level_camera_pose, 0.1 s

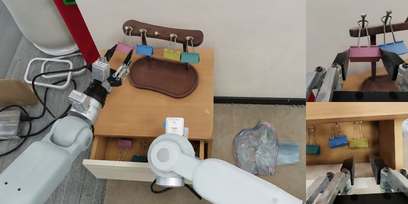R -34 879 308, 3 95 30, 99 0 -10, 27. L -183 694 588, 41 0 91, 91 10 -41, 50. Camera 1285, -12 86 50, 99 13 0
R491720327503595530599500490027 L454674397541500591591510459050

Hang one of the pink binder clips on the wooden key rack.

R491720327503595530599500490026 L454674397541500591591510459068
